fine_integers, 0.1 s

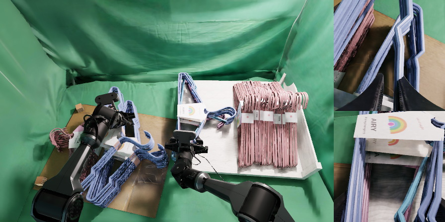R 391 -5 107, 85 -7 -52, -9 -100 -2, 78. L 427 263 191, 50 14 -86, 27 -96 0, 14. Camera 2 3 910, 54 8 -84, 3 -100 -8
39101,-483,10655,27050,-1374,15287,7788,42713,26257,19115,-29301,-3980,-8180,1410

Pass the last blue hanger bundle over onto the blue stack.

39078,-627,14473,26815,-550,16047,3692,42689,26256,19128,-29292,-3985,-8163,0
